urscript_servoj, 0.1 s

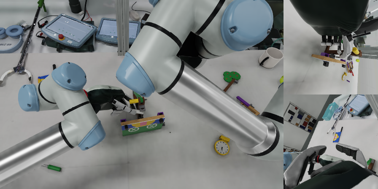R joints 50 -21 90 -286 -91 -4, 659 -85 369, 37 87 -33, 46 -48 -74, 24, tips 24 110 202, 29 146 205, 11 102 144, -14 105 142, -31 108 141. L joints -37 -142 -86 51 104 28, 515 -35 146, -46 -84 -27, 69 -15 -71, 12, tips -28 104 208, -30 132 208, -15 98 148, 10 103 143, 26 109 141. Camera 189 -13 804, 52 -6 -85, -5 -100 4
servoj([0.8708, -0.3720, 1.5768, -4.9996, -1.5952, -0.0682]) # right
rq_move(191) # right
set_thumb([0.024, 0.110, 0.202]) # right
set_index([0.029, 0.146, 0.205]) # right
set_middle([0.011, 0.102, 0.144]) # right
set_ring([-0.014, 0.105, 0.142]) # right
set_little([-0.031, 0.108, 0.141]) # right
servoj([-0.6427, -2.4792, -1.5079, 0.8974, 1.8113, 0.4960]) # left
rq_move(221) # left
set_thumb([-0.028, 0.104, 0.208]) # left
set_index([-0.030, 0.132, 0.208]) # left
set_middle([-0.015, 0.098, 0.148]) # left
set_ring([0.010, 0.103, 0.143]) # left
set_little([0.026, 0.109, 0.141]) # left

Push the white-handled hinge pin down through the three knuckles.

rq_move(173) # right
set_thumb([0.024, 0.111, 0.202]) # right
servoj([-0.6356, -2.4802, -1.5153, 0.9153, 1.7877, 0.5082]) # left
rq_move(255) # left
set_thumb([-0.028, 0.103, 0.208]) # left
set_little([0.026, 0.109, 0.140]) # left
